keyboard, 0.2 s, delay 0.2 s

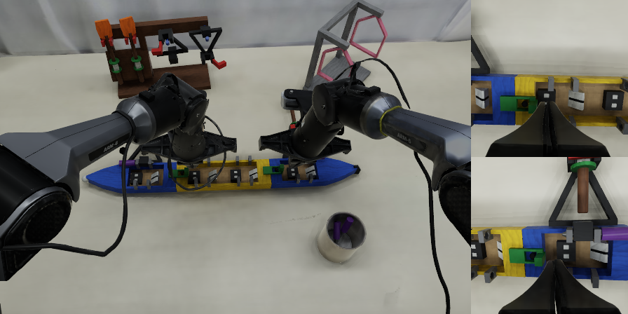R 123 636 381, -14 98 13, 99 14 4, 0. L -72 633 376, 0 99 16, 100 0 4, 0. Camera 713, 1 85 52, 100 -2 0

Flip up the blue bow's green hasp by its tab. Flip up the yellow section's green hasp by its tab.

L> f2 w1
